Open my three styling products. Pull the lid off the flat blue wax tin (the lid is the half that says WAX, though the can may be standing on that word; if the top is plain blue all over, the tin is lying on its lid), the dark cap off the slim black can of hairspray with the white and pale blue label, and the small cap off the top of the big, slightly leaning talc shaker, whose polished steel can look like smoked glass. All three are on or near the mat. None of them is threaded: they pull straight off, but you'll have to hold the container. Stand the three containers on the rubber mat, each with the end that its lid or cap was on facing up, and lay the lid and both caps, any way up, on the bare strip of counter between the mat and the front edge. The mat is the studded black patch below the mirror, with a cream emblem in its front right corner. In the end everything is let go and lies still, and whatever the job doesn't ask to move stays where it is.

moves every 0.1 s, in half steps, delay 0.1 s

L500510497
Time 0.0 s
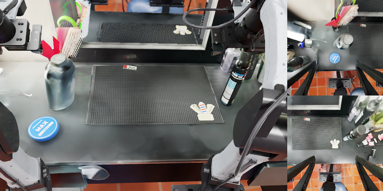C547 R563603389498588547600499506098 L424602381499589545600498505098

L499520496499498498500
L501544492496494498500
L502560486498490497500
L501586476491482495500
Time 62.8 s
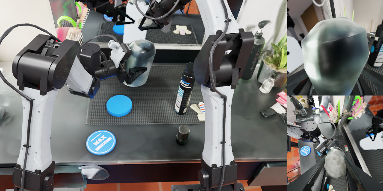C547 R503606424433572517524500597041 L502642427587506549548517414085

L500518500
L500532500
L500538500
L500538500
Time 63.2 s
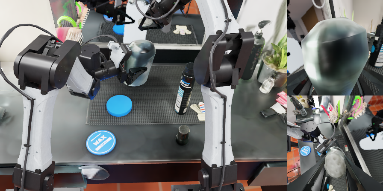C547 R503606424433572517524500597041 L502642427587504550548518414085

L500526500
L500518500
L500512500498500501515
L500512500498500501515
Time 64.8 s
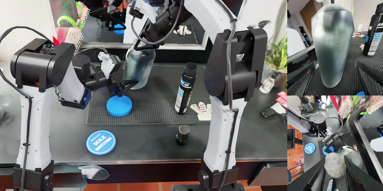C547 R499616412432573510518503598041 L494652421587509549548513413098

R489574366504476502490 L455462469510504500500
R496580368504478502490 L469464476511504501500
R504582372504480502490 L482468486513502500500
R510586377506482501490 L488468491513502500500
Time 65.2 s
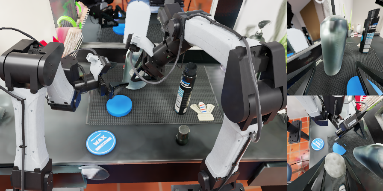C547 R498632389431573502506503600041 L486650417587508549548512413098

R518592384506486501490 L492472496510500500500
R525598389504488502490 L490474497508498501500
R535604402503494500490 L490474497508498501500
R540608412503498500490 L492474499508498501500
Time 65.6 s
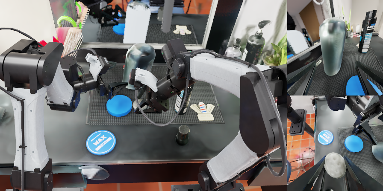C547 R502648372431572499502503600041 L485649416587507548547514413098

R535604437 L493476501507498499500
R525600457503500500490 L496486501
R515580478 L497496500
R511572479
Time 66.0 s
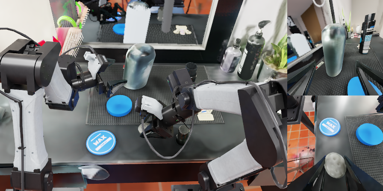C547 R506665364430572501502500600041 L484647416587506549547516413098

R506550482
R505538483
R503524485
R503516485
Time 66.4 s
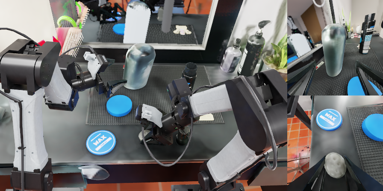C547 R506672364431572501503501600041 L484647416587506549547516414098

R505510483500498500531
R503508485500498500531
R503508485500498500525
R504508486
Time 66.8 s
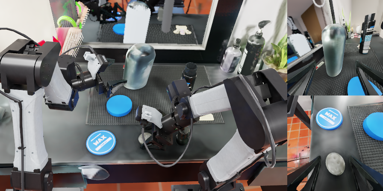C547 R506673363431572500503502600070 L484646416587505549547517414098

R503506490
R499500496
hold
hold
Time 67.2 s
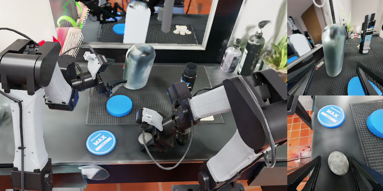C547 R507674362431572500502503600070 L484646416587505549547517414098

hold
hold
hold
hold
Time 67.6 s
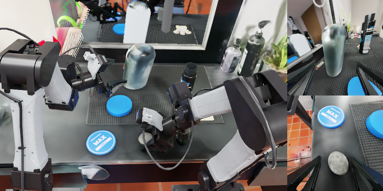C547 R507674362431572500502502600070 L484646416587505549547517414098

hold
R504490499
R508478501
R514448499
R519422508
R515398529510516503528
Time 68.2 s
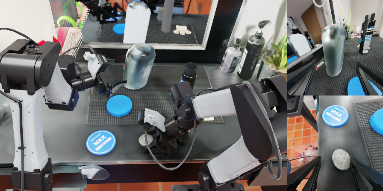C547 R509670358432573497502506600070 L484646416587505549547517414098

R514394540514532502528
R513410543507562499513
R514428547498586494500
R517442548489602493500
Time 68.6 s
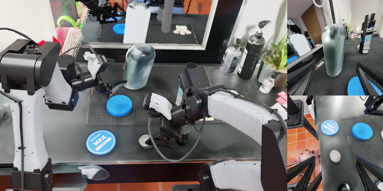C547 R511654362431571514517498599098 L484646416587505549547517414098

R521450547484612492500
R527456550487608493500
R530456555491600495500
R530466548495580497500
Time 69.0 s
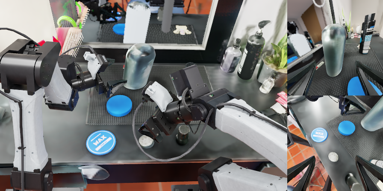C547 R510648364442573534551500586098 L484646416587505549547517414098

R527470540499562496500
R522476531502542496500
R517480525503530498500
R513484520503520498500
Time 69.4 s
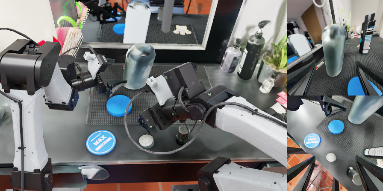C547 R513645367454576547573502568098 L484646416587505549547517414098

R509484518503514498500
R507484515503510498500
R507484515503510498500
R504486512503508498500
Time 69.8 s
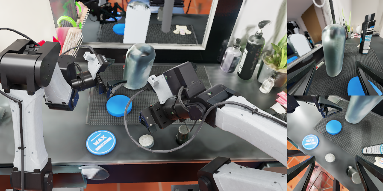C547 R514645369457576549577502564098 L484646416587505549547517414098

R503492508
R502496503
hold
hold
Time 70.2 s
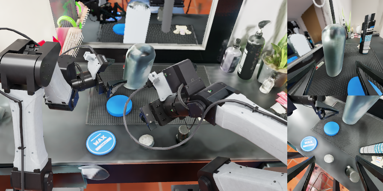C547 R514643370459576552579500561098 L484646416587505549547517414098

hold
hold
hold
hold
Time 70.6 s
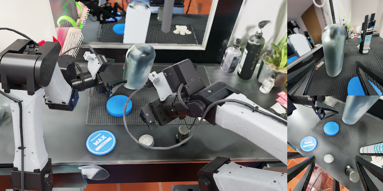C547 R514643370460576552579500561098 L484646416587505549547517414098

hold
hold
hold
hold
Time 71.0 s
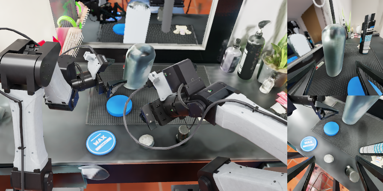C547 R514643370460576552579500561098 L484646416587505549547517414098

hold
hold
hold
hold
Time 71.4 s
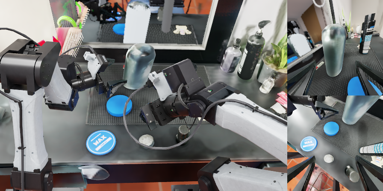C547 R514643370460576552579500561098 L484646416587505549547517414098

done
